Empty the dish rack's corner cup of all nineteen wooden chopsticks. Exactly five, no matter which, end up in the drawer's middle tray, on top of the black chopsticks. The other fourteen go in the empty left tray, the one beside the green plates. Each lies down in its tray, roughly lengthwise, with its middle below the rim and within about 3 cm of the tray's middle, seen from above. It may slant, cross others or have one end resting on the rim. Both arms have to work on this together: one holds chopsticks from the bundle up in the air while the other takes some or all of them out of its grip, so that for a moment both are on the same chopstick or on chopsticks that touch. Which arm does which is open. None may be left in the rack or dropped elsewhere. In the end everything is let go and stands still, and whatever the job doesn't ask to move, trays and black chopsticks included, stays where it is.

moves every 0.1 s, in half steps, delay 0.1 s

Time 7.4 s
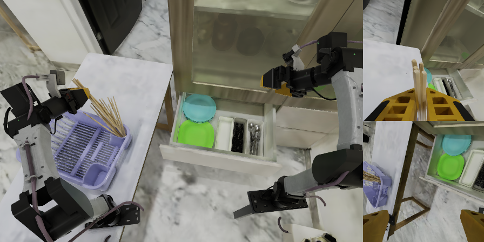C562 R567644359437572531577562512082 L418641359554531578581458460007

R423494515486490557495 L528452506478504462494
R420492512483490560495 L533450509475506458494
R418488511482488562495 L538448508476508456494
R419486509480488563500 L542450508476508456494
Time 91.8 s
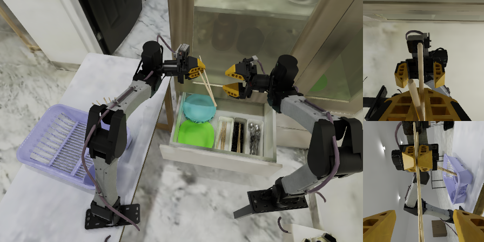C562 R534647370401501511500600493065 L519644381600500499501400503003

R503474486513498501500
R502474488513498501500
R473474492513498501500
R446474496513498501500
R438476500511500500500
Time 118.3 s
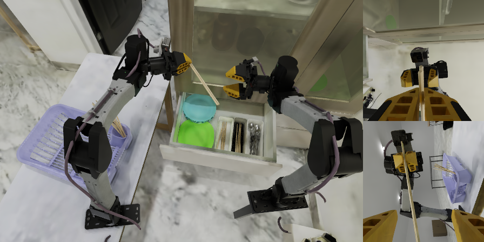C562 R534648369401501511500600492062 L508639382597511520512401497003

R499466491514500501500 L531532491485526490498
R499466491514500501500 L529516492492524488498
R499466491514500501500 L529518492491524490498
R499466491513500501500 L528522494490522492498
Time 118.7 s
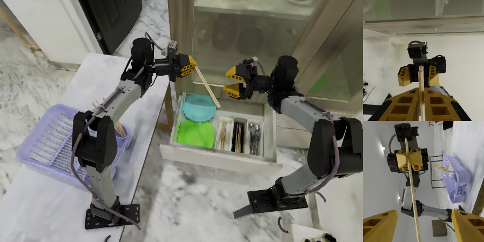C562 R534647369401501511500600493062 L512641382599506512506400499003

R499468491513500501500 L527518496492522493498
R499466491513500501500 L525510497495520492498
R500466489513500501500 L525510497495520492498
R500466489513500501500 L521510495494518493498
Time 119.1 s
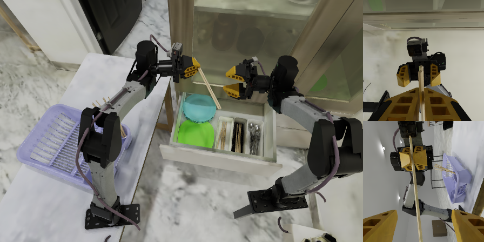C562 R534648369401501511500600492062 L515643382600501506501400500003

R500466489514500501500 L515510495493514497498
R499466491514500501500 L510508495496512500498
R499468491513500501500 L510504497498510499498
R499468491513500501500 L510504497500510500498
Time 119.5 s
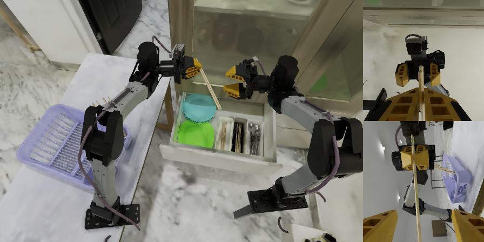C562 R534647369401501511500600493062 L515643382600500504500400502003

R499468491513500501500 L509506499500510500498
R499468491513500501500 L509506499502510501498
R500468489513500501500 L509508499500510500498
R500468489513500501500 L507512498500508500498
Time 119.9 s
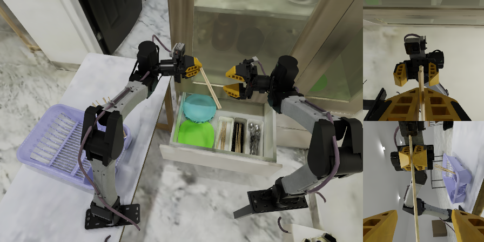C562 R534647369401501511500600493062 L516643382600500504500400503003

R499468491513500501500 L509512499500508500498
R500468489513498501500 L507512498500508500498
R500468489513500501500 L507512498500508500498
R499468491514500501500 L507512498500508500498
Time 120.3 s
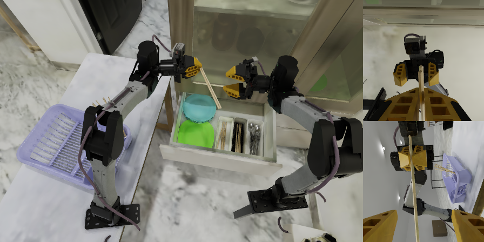C562 R534647369401501511500600492062 L516643382600500504500400503003

R499468491514500501500 L507512498500508500498
R500468489513500501500 L509512499500508500498
R500470489511498500500 L507510498500508500498
R500470489511498500500 L505504498
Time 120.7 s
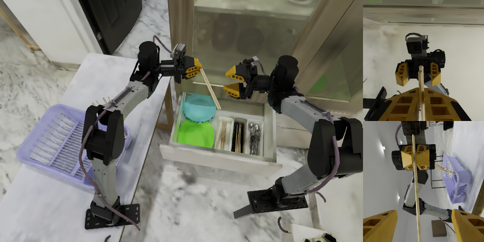C562 R534648369401501511500600492062 L516645382600501502501400504003

R499466491514500501500 L503496497
R499466491516500502500 L503494499
R500468489514500501500 L503494499
R498472489508498501500 L504496500
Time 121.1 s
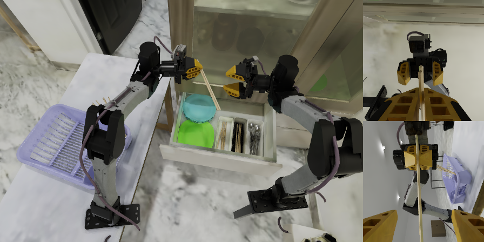C562 R534647370401501511500600494062 L516645381600501501501400504003

R498474489508500501500 L504496500
R498474489508500501500 L504498501
R500474489508498501500 L504498500
R500474489508498501500 L504498500
R498474489508498501500
R470474495508498501500
R444474500508496501500
R438474504508498501500
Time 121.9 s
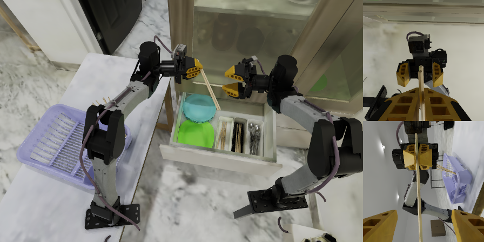C562 R530646368400501509500600496062 L516644381600500501500400503003

R446482513506500500495
R455486517504502501495
R458486514
R465486512
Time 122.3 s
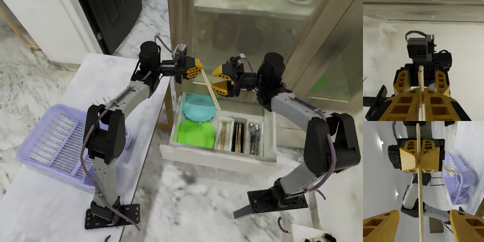C562 R521645370400501507501600496057 L517644381600500500500400503003

R472484511
R477484510
R486484508506502502500
R487484506
